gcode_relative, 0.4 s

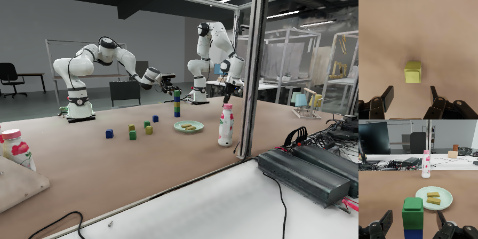R 294 79 172, 95 0 -30, 1 -100 1, 76. L 456 411 76, -20 -9 -98, 58 -81 -4, 65. Camera 1441 -610 386, -81 51 -29, 53 85 0

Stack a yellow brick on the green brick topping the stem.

T1 G91 G1 X-0.1 Y-0.4 Z-0.2 A0.0 B0.0 C0.0 S76.1
T2 G91 G1 X0.9 Y3.0 Z-10.5 A-0.1 B-0.3 C0.2 S64.2
